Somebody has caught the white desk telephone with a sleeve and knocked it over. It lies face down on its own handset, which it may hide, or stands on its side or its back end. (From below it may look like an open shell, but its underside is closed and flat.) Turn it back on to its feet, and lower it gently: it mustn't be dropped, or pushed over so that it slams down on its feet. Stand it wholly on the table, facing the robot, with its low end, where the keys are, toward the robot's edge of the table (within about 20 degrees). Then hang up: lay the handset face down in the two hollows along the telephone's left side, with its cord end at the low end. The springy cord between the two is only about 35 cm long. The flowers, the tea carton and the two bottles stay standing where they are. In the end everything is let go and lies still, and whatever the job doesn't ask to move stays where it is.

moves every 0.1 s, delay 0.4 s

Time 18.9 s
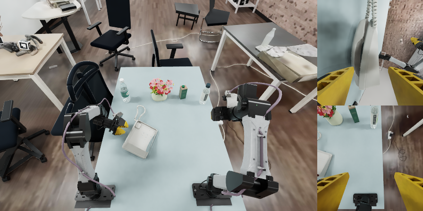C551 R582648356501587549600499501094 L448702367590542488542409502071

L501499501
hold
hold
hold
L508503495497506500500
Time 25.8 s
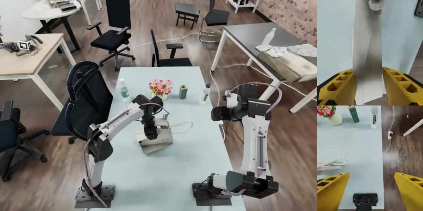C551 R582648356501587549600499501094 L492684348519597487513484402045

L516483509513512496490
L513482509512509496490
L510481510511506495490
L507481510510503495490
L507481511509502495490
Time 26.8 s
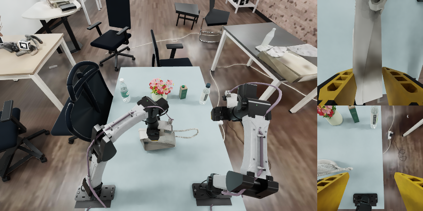C551 R582648356501587549600499501094 L496685348515598492495493400045

L501491500502500498490
L499493499
L499493499
L499494499
L505495501505507499490
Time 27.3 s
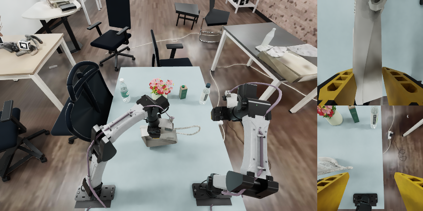C551 R582648356501587549600499501094 L498682351518598497493498400045

L511497503508514501490
L516501505511520501490
L519507507512523502490
L518515507511523504490
L517517508511523505490
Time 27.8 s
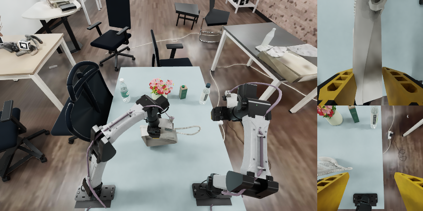C551 R582648356501587549600499501094 L498681351518598499490501400045

L518518510512523504490
L519520510512524503490
L519523508512524503490
L516527505511523505490
L514527502511523505490
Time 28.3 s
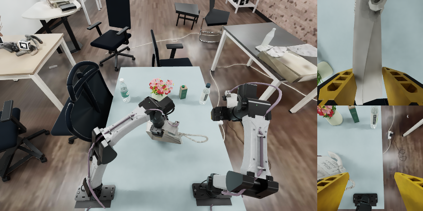C551 R582648356501587549600499501094 L506678351522597510464518409045

L515522502511523502490
L515519501512523500490
L514514499512522498490
L515510497512523496490
L516508496511523495490
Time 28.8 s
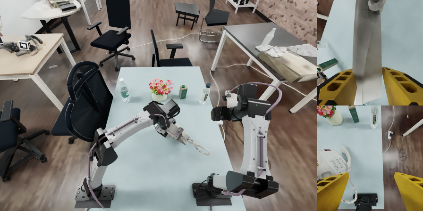C551 R582648356501587549600499501094 L515681354530593519440535428045

L518509494510523493490
L520512492509524492490
L521514489508524491490
L521514487507523490490
L514509487504518493490
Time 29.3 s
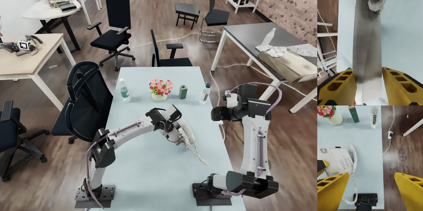C551 R582648356501587549600499501094 L523687356542587525426549454045

L512507487503516493490
L513505488503514492490
L514504489502513492490
L511505489501512493490
L509504490500510494490
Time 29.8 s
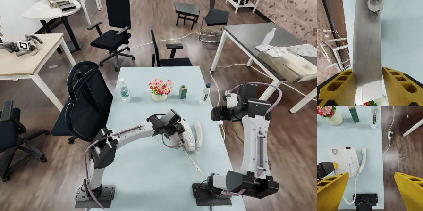C551 R582648356501587549600499501094 L531692355557579522423561480045

L507507490499508495490
L506509491499507496490
L506510492499507496490
L507511492498507496490
L505511492498505497490
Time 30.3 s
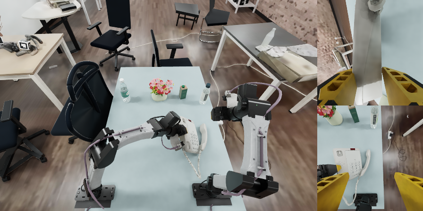C551 R582648356501587549600499501094 L535693354565573519427568492045

L504511493497504498490
L502511493496503499490
L503510494496503499490
L503510494497503499490
L503510494497503499490
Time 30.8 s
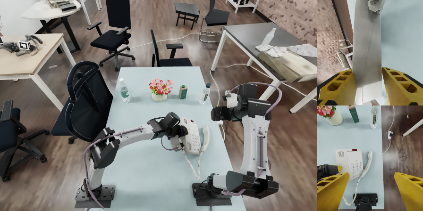C551 R582648356501587549600499501094 L536694353569570518429570497045

L502510494497503500490
L501510495497502500490
L501508497
L500508499
L500507500
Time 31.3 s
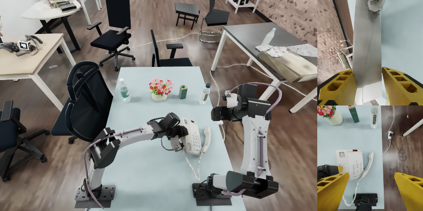C551 R582648356501587549600499501094 L537694352570570516430571497045

L500506501
L500505501
L500504501
L500502501
L500502501
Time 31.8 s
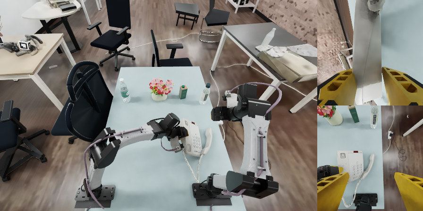C551 R582648356501587549600499501094 L537695351571569513430572498045

L499502501
L499502501
L499505501
L499508501
L499509500
L498508500
L498507500
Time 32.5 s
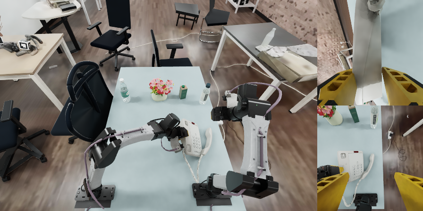C551 R582648356501587549600499501094 L537696351571569513430572498045

L497507500
L497507500
L497507500
L497507500
L498507500
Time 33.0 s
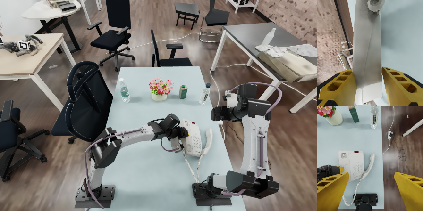C551 R582648356501587549600499501094 L538696351572569514431572498045

L498506500
L497510500499499503540
L497514499499499503540
L494524499499499505540
L491532499499499507511
L490537499499499508505
L491539500499499508500
L492536501499499508500
L494533502500499507500
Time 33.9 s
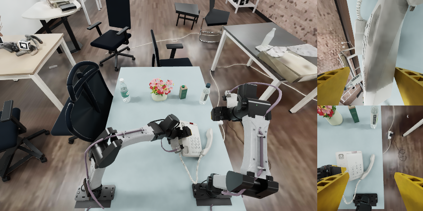C551 R582648356501587549600499501094 L537698351571569513431572498091

L495526502501500506500
L496522502502500505500
L493513502502500504500
L490506501502500503500
L486505500502500503500
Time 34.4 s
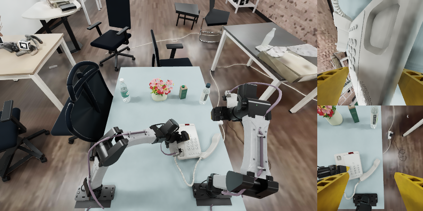C551 R582648356501587549600499501094 L535711350566574511426567495093

L483504498502500503500
L481504496501500504500
L479504496500500505500
L480504498500499505500
L480503499500499505500
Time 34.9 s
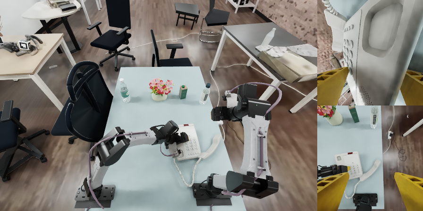C551 R582648356501587549600499501094 L534714350566574511426567496093

L479503500500499504500
L479502500500499504500
L482502501500499504500
L486502502501498504500
L487502503501498504500
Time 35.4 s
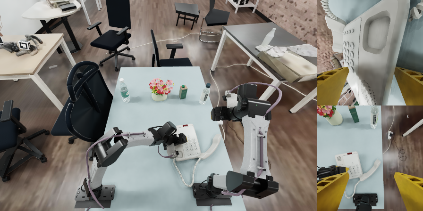C551 R582648356501587549600499501094 L531714348566574511426567497093

L488502503501498504500
L488502503501498504500
L488502503501498504500
L489502503501498504500
L492502504501498503500
L495501504
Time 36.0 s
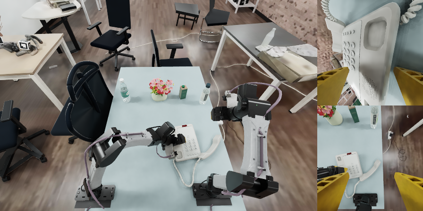C551 R582648356501587549600499501094 L530714348566574510425567497093

L497501503
L498501502
hold
hold
hold
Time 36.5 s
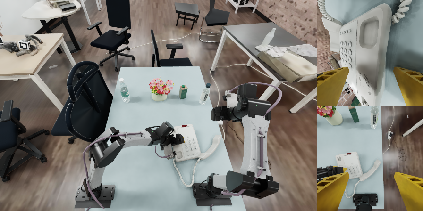C551 R582648356501587549600499501094 L527714348564576511424565497093

R501514496499505501460 L491494498
R501528491498511503460 L483487497
R502535488497514504477 L482473498500497499500
R503532487497516503495 L489458500501495497500
R502525490498514503500 L497453500502495495500
R501523490499513502500 L490459504501492495500
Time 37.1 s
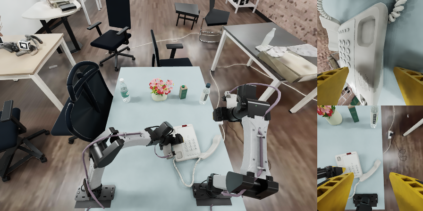C551 R582651356501588548600500499064 L524714348562577512422563496093

R501523491499513502500 L480468508500489496500
R501524490499513502500 L470473509500486497500
R501516494499510502500 L479480506500489497500
R500517494499509502500 L479482506500489496500
R500519494500510502500 L474484506499488497500
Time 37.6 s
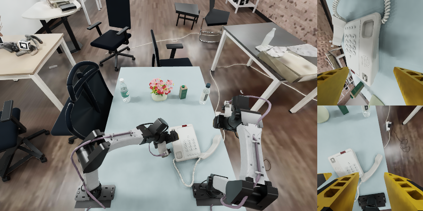C551 R583664352505590544598503483051 L516703348560578517422562492093

R500524492499511502500 L466483508499486497500
R500517493499509501500 L477482507500489496500
R500517494499509501500 L477482507500490496500
R501519494500510502500 L473485506499489497500
R501524492499512502500 L466484508499487497500
